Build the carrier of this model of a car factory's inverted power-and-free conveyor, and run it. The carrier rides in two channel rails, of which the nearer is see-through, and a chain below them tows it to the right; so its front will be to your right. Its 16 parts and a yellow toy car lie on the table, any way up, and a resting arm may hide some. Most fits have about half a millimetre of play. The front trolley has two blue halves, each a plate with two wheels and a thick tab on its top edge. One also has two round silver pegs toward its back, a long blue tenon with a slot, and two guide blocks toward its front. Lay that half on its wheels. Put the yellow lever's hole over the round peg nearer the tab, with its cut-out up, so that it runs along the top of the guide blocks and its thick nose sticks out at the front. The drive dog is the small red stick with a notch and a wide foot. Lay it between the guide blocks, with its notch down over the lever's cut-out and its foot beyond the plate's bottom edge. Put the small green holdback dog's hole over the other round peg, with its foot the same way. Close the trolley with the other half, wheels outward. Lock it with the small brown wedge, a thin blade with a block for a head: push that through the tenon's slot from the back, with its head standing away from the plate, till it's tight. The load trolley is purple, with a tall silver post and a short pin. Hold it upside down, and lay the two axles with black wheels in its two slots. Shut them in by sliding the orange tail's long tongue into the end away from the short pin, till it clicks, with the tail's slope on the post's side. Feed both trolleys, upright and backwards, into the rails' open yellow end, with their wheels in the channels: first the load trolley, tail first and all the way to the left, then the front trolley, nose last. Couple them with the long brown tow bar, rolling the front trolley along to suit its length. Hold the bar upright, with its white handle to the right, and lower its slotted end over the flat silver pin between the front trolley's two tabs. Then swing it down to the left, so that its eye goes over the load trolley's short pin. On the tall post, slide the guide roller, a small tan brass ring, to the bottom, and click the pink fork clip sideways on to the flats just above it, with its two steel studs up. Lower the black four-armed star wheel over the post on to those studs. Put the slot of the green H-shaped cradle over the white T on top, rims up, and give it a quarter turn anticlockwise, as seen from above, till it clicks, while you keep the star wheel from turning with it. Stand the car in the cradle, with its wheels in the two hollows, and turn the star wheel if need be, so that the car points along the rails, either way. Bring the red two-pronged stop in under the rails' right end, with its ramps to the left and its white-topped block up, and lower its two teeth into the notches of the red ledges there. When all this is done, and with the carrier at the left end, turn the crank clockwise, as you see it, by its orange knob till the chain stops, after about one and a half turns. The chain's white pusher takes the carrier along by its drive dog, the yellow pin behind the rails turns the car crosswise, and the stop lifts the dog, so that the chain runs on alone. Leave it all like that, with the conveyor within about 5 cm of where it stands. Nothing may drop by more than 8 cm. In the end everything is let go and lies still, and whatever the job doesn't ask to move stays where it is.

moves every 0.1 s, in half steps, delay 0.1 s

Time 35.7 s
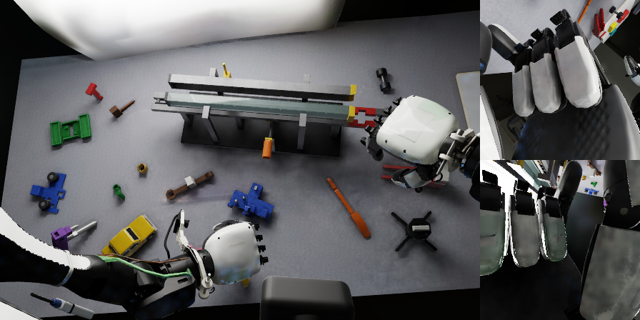C572 R542670298443572460563506422029 L472701267505598479595502532000

L503496503
hold
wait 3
L502498499499494498521
L503498495499486498521
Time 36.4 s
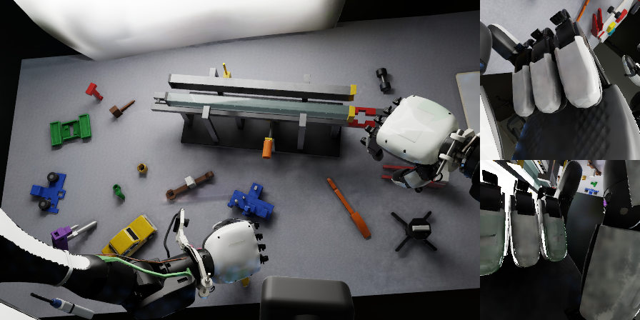C572 R542670298443572460563506422029 L472701267506598480594501533000

L503500495499490498518
L505502491496496498511
L502504493497500500508
L501502494498500501506
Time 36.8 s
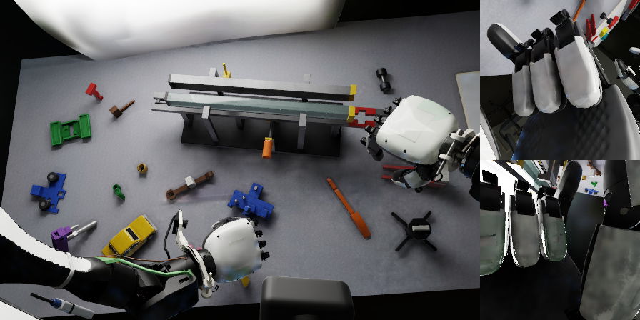C572 R542670298443572460563506422029 L472700268508598481593500538014

L499502496498500501505
L501502494498500501505
hold
hold
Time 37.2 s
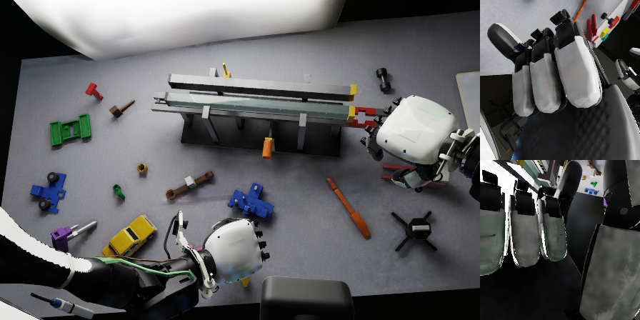C572 R542670298443572460563506422029 L472700267508598480593500538015

hold
hold
hold
L498518501
L497530503
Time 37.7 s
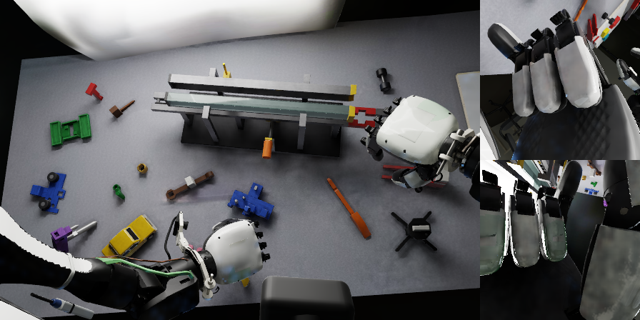C572 R542670298443572460563506422029 L473701267508598480593500538015

L497536503500502500500
L497526503
L498520501
L498518501
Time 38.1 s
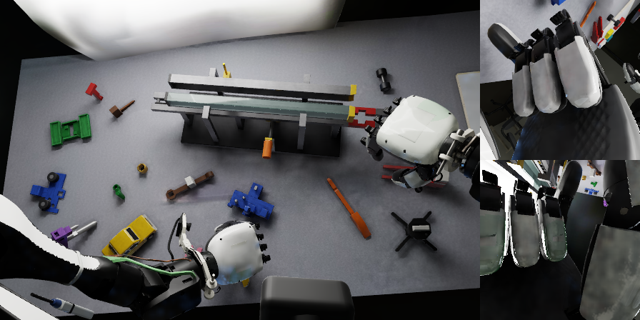C572 R542670298443572460563506422029 L472706267508598480593500537015

L498518501
L498512501
L498512501
L498514501
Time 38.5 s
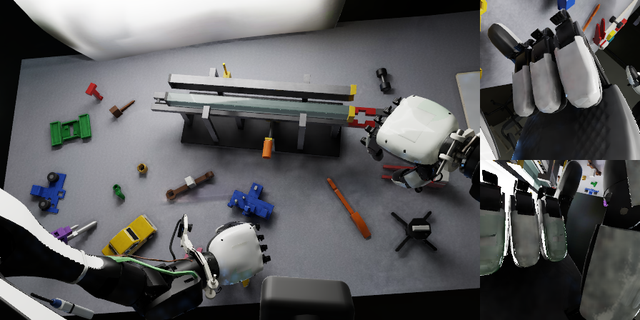C572 R542670298443572460563506422029 L473709267508598480593500537015

L497514503501500502495
L498510501500500500495
L498506501
L497502503
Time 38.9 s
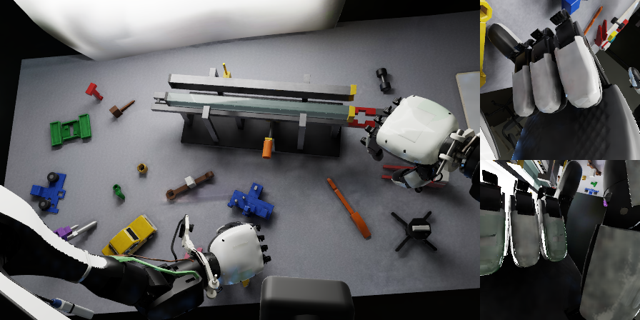C572 R542670298443572460563506422029 L473710267508598480593500537015

hold
hold
hold
hold
L498502501
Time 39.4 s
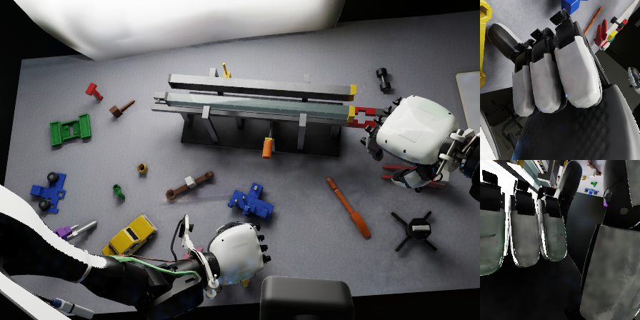C572 R542670298443572460563506422029 L473710267508598480593500537014

L498504501
L498504501
L500500500
hold
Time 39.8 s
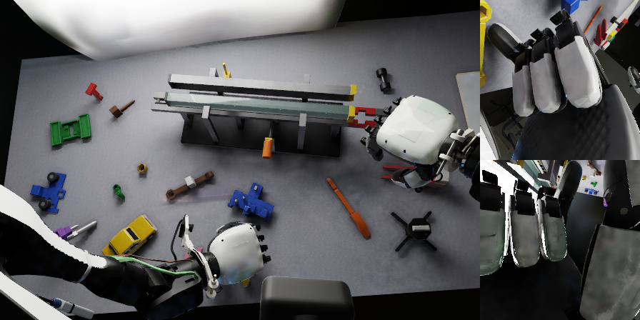C572 R542670298443572460563506422029 L473710267508598480593500537014

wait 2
L500500500500500500487
L499500498500500500487
L502500499500500500494
hold
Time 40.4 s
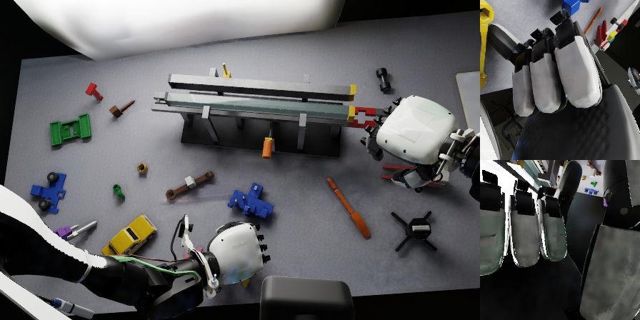C572 R542670298443572460563506422029 L472710267508598480593500537006

hold
hold
L502488499
L502476499
L501452502
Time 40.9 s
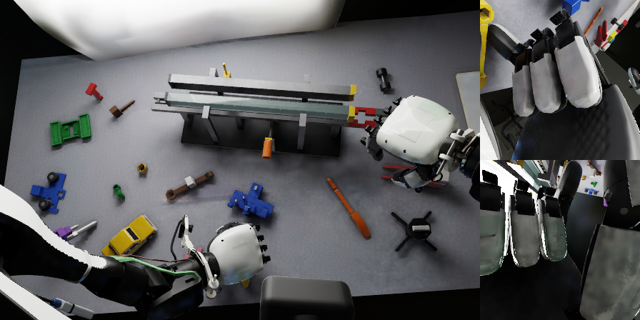C572 R542670298443572460563506422029 L472709266507598479593501537006

L501434504
L499452506
L498478504
L498496501
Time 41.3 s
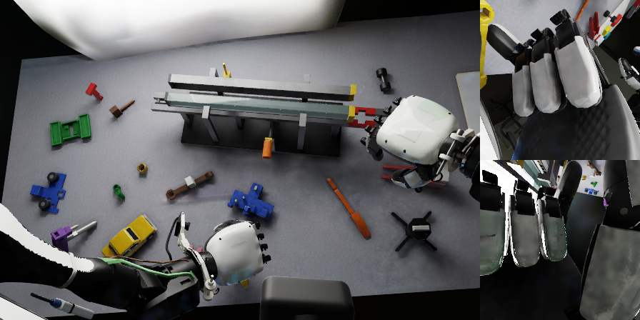C572 R542670298443572460563506422029 L473701266508598480593500536006

hold
L498498504
L498498504
hold
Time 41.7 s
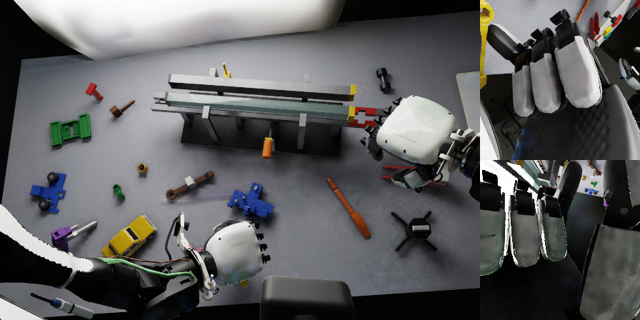C572 R542670298443572460563506422029 L472701266507598480593501537006

hold
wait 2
L497490513497490490497
L492480525495478481497
R481498495496496511500 L486472537499474477497
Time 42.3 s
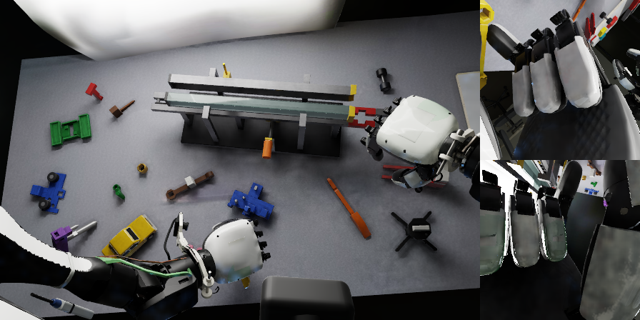C572 R542670298442571459562507422029 L473698269519595477589493546006

R462496492494490521500 L483472537498474478497
R446496490493486529500 L488472536497474477497
R436498491492486535500 L488472536497472477497
R431500489492488538500 L487472534497472477497
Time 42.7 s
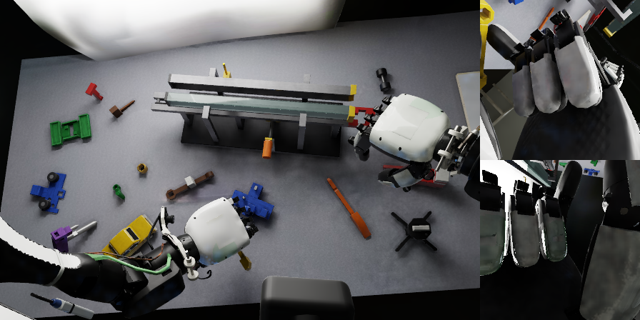C572 R533668298433558454565516425029 L472693274538590479578482561006

R433502487492492538500 L488472533495472478497
R433502485492496538496 L489470534495472478497
R435502483492498538500 L489470534497472477497
R432502480491502536500 L488472533497472477497
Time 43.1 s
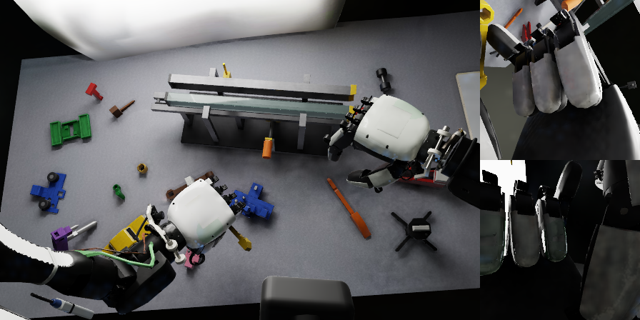C572 R521666297421537452559530425029 L471687280556581484560473576006

R431502479491504536500 L488472530495472478497
R433500477489508537500 L491470530494472477497
R434500476489510537500 L496468529494472474497
R437502476487512534500 L494470531495472475497
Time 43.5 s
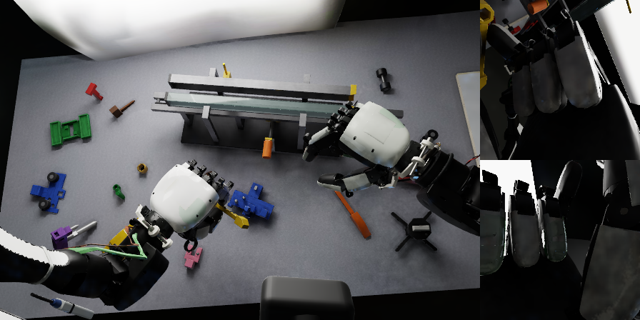C572 R510665296411515458544540420029 L469682287572569493538469587006

R440500477487514534500 L494470531495472475497
R441498478485518533500 L494470531495472475497
R442498480484518531500 L496470529495472475497
R460500479488508520500 L497482518497484487497
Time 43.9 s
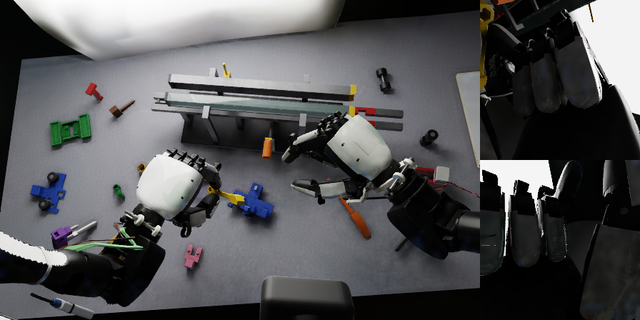C572 R501664295405493471524540412029 L468676293583555506514468594006

R464498481488508517500 L497482515497486487497
R466498489488514517500 L497480515495484484497
R467496491490514519500 L497482518496482485497
R466496484490508516500 L499490511499490493497
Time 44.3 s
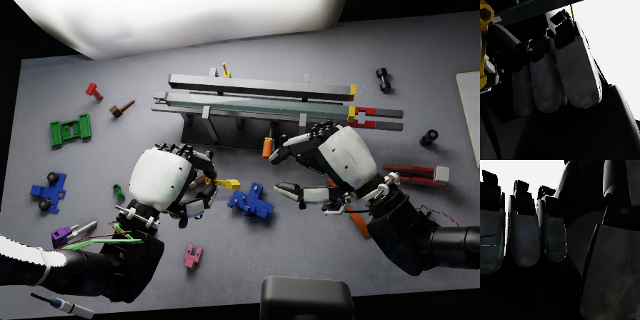C572 R495664294404481480512537408029 L467673296587547514501470595006

R471496487490508513500 L500496503
R478496492492508509500
R481496492494506508500
R481494492495506509500
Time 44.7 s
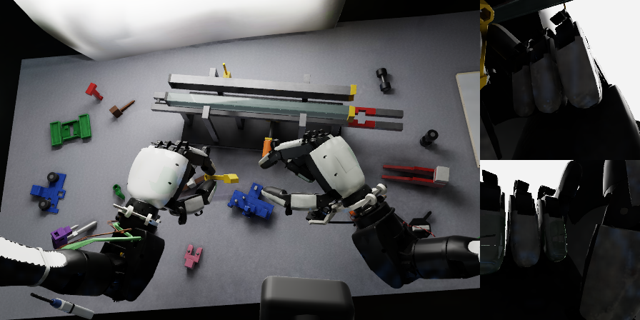C572 R492664293404475486505532405029 L467672296587546515500470595006

R482494494495506509500
R485496494495504507500
R491498495
R496498498
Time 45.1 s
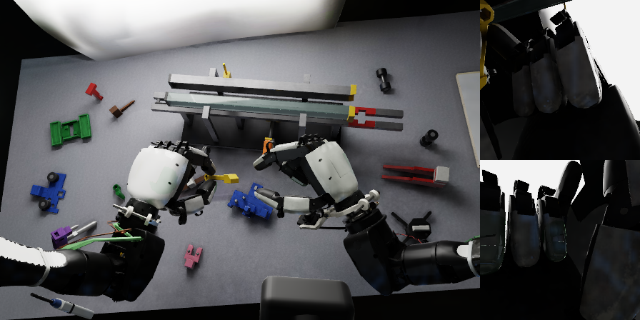C572 R489663292405471490501529404029 L467672296587546515499470595006

hold
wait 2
R478498502500502503500
R464498503
R456498503
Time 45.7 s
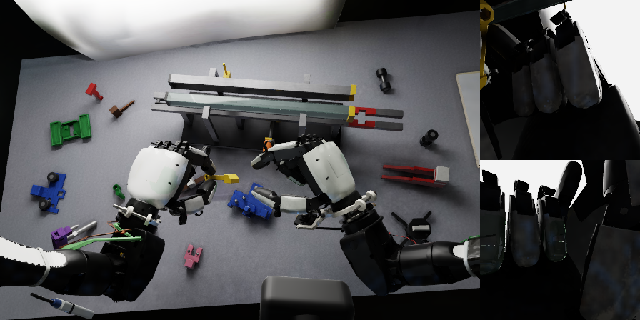C572 R487663293405470492499529404029 L467672296587546515499470595006

R460498502498500504500
R477500501
R480500498
R483502498
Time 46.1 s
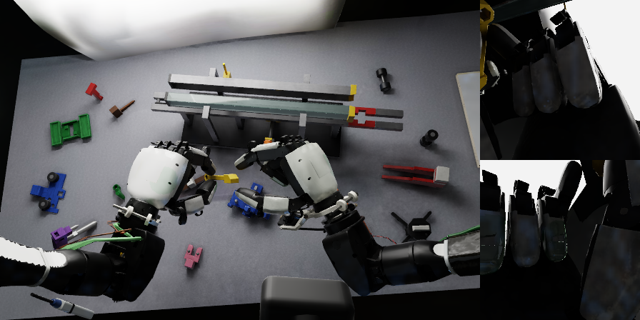C572 R481663293405469492499529404029 L467672296587546515499470595006

R483502501
R484500500
R487500500
R487502500
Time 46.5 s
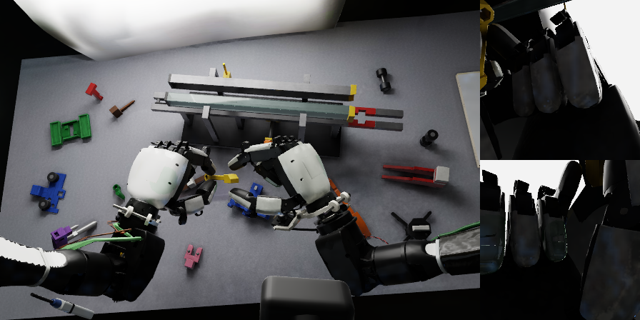C572 R479663293405468492499529404029 L467672296587546515499470595006

R487502500
R488500502
R493500501500500500472
R498500501500500500472
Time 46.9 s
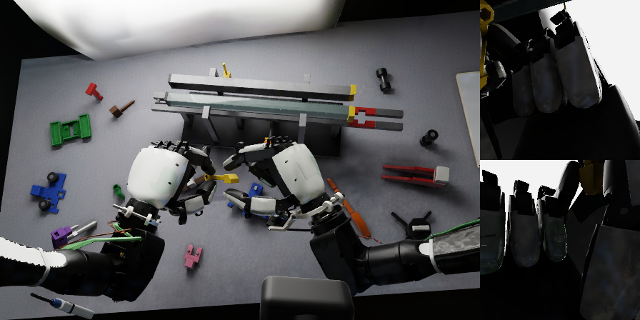C572 R477663293406468492499529404018 L467672296587546515499470595006

R501502502500500500484
R501502502502500499489
R501502502502500499489
R501502502500500500489
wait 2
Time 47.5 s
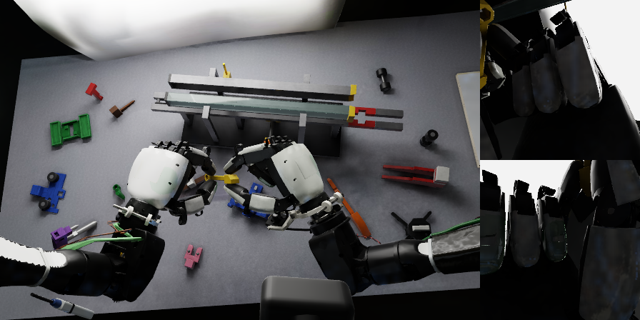C572 R476663293406468492499529404013 L467672296587546515500470595006

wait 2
L500500500500500500516
L500500500500500500516
L500500500500500500511
L502500499500500500508
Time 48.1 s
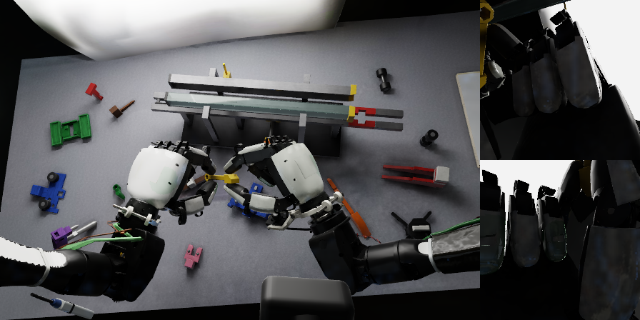C572 R477663293406468492499529404013 L467672296587546515500470595011

L502500499500500500506
L502500499500500500505
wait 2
L487496497
L474490493500502500500
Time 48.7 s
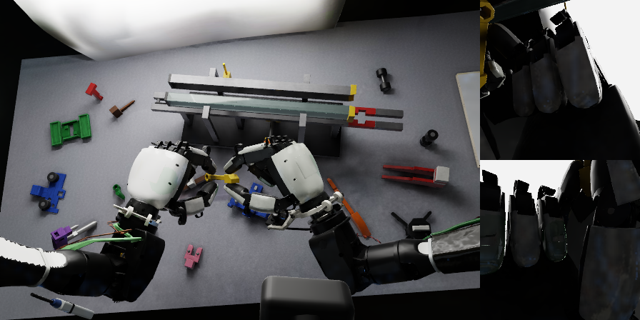C572 R477663293406468492499529404013 L467671296588545515499470595013

L465486495
L465484498
L472484500
L476488499
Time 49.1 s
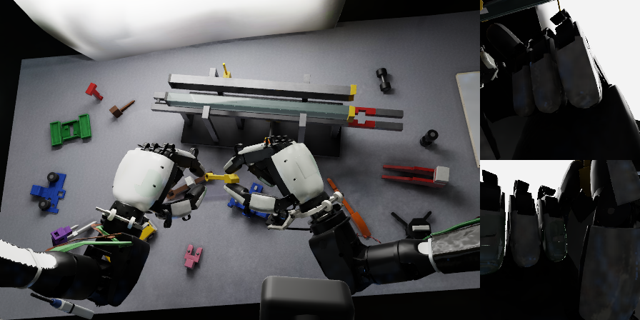C572 R477663293406468492499529404013 L461669295588545515499471596013

L482490500
L483492498
L484492500
L483492501
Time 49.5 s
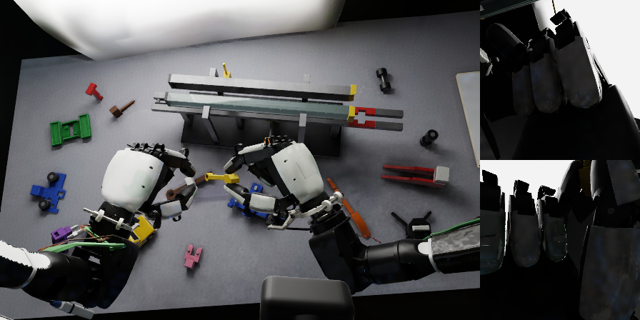C572 R477663293406468492499529404013 L458667294588545515499471596013

L484492500
L488496502
L496498501
hold
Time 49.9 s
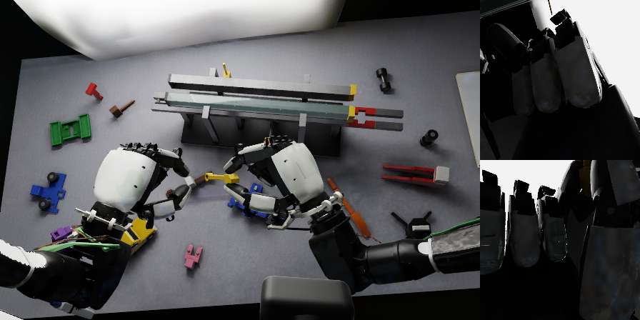C572 R477663293406468492499529404013 L456666294588546515499470595013

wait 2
R506504495515494496490
R512508490529488492490
R516516492534486488490
R519524498534488488490
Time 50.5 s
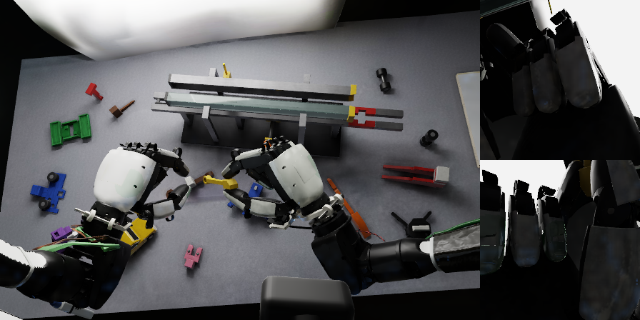C572 R477663290406474479507544410013 L456666294588546515500470595013

R517522499535486487490
R516522497535486487490
R515522496534486488490
R512524496534486491490
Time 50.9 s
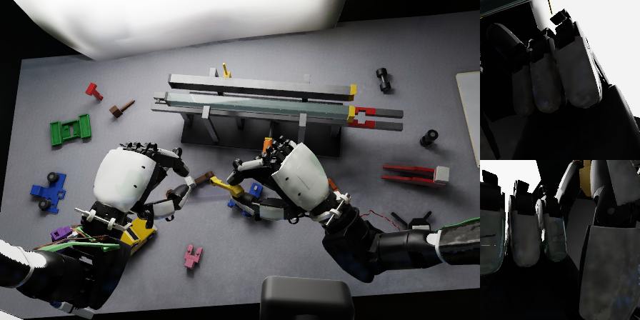C572 R479666288407488464521564426013 L456666294588546515500470595013

R513522497535486489490
R513522500535486489490
R511520501535486489490
R511518504538488490490
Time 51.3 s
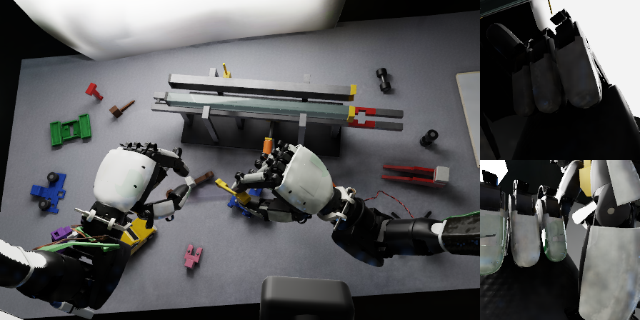C572 R481669287412505453533578446013 L456666294588546515500470595013

R511516504538488490490
R510518502536486491490
R511518504535486489490
R511518504535486489490
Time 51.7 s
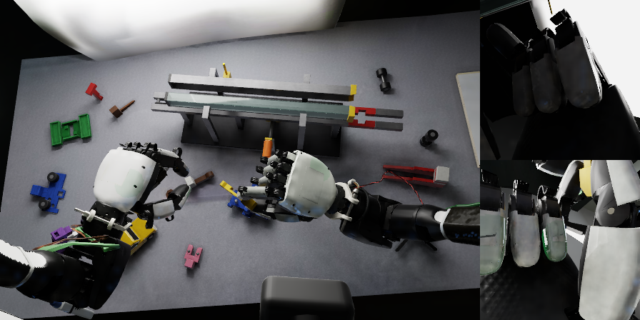C572 R483673285419523447544585471013 L456666294588546515500470595013

R511518504536486491490
R511518504536486491490
R509518505536486491490
R508518504536486491490
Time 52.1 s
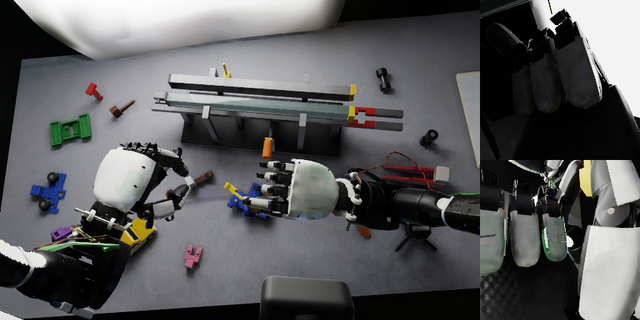C572 R485677284427542446551586498013 L456666294588546515500470595013

R508518506536486491490
R509518505536486491490
R508518506535486492490
R508518506535486492490
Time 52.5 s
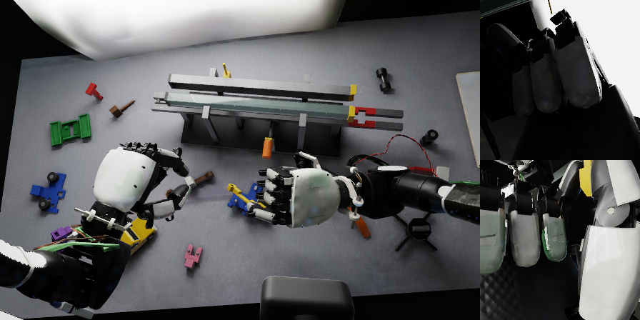C572 R487681284436560452556579525013 L456666294588546515500470595013

R508520506536486491490
R508522506535486489490
R506522508535486489490
R508520509536486491490
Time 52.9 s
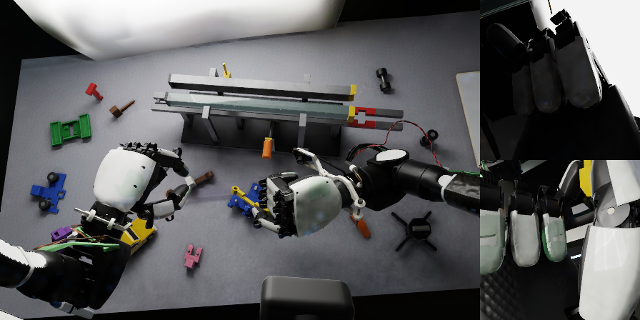C572 R489686284446575462557566550013 L456666294588546515500470595013

R506520508536486491490
R506520508535486489490
R509520511535486489490
R511520514536486491490
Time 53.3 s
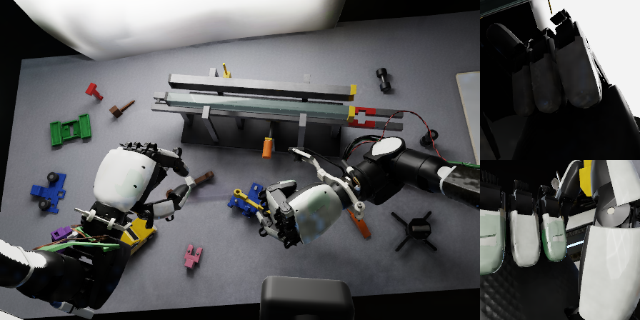C572 R490691284456586476554547570013 L456666294588546515500470595013

R509520511536486491490
R508520506535486492490
R505518506532486492490
R505518506528488493490
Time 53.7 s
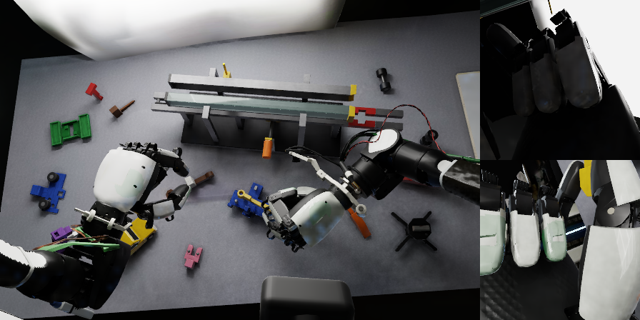C572 R493696285463593494547524585013 L456666294588546515500470595013

R504512507522492495490
R502510506517494496490
R503510503517492496490
R504510505515494496490
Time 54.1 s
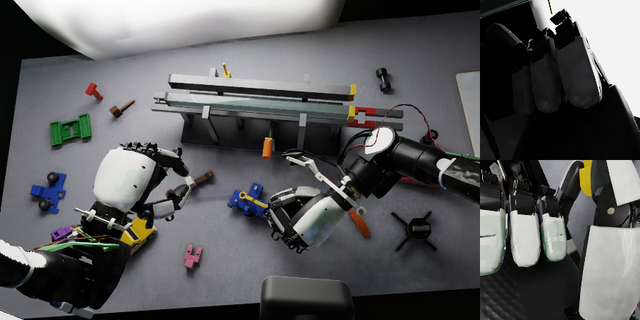C572 R494699286467594505543511590013 L456666294588546515500470595013

R502508506515494496490
R502508506516494497490
R500504503510496500490
hold
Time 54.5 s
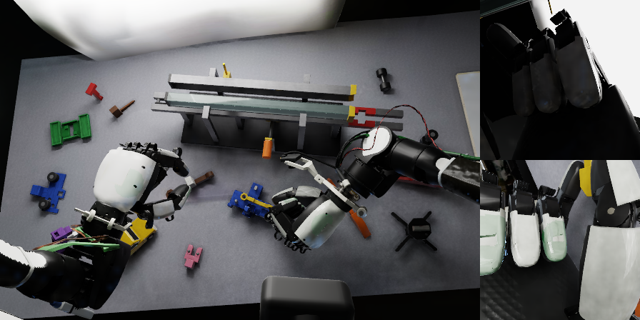C572 R494701286468594511539502592013 L456666294588546515500470595013

hold
hold
R496498498500498500490
R493496498502496499490
R493496498
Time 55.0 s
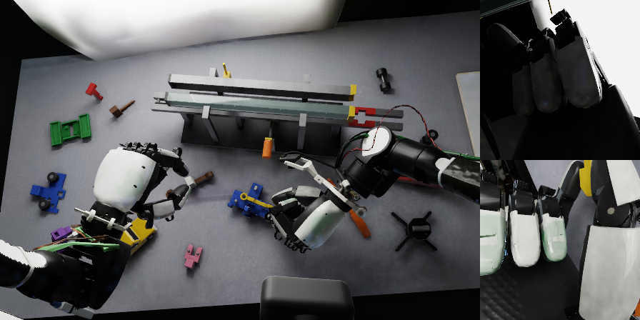C572 R494701287468594512539501592013 L456666294588546515500470595013

R496496498
hold
hold
hold
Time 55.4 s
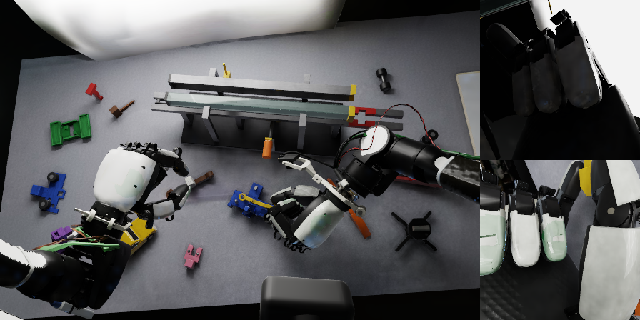C572 R493700286468594512538501592013 L456666294588546515500470595013

R501504502
R503510503
R503512503500502500490
R503512503
R501514502
R500514500
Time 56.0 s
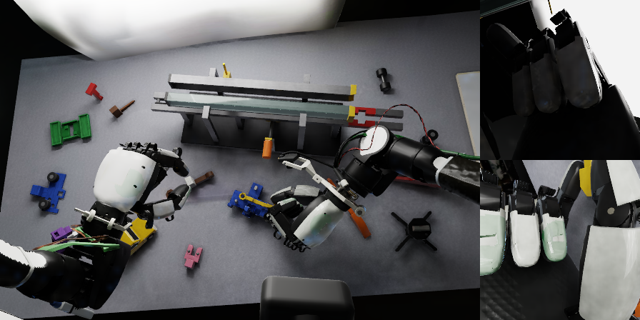C572 R494702287468594513538500592013 L456666294588546515500470595013

R500514497
R500512497
R502514499
R500514500
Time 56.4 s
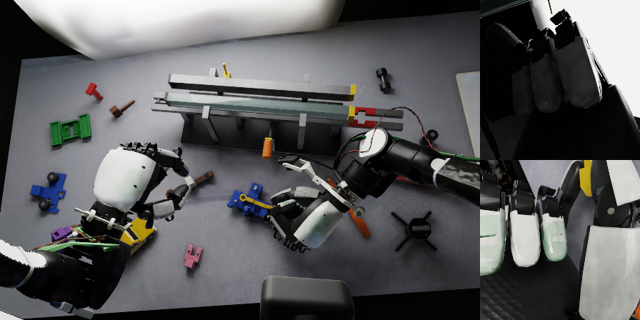C572 R494704287468594513538500592013 L456666294588546515500470595013

R500514500
R500510500
R500506500
hold
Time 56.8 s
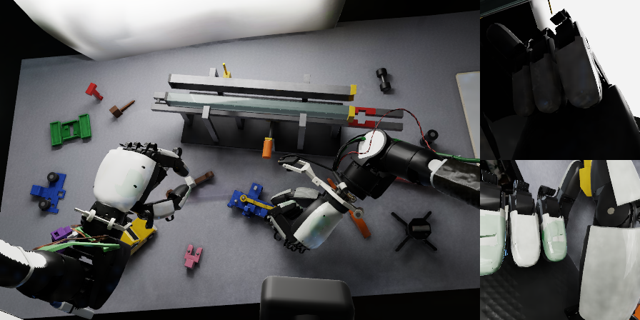C572 R494705287468594513538500592013 L456666294588546515500470595013

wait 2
R501500502500500500520
R500500500500500500520
R501500502500500500515
R502502499500500500510
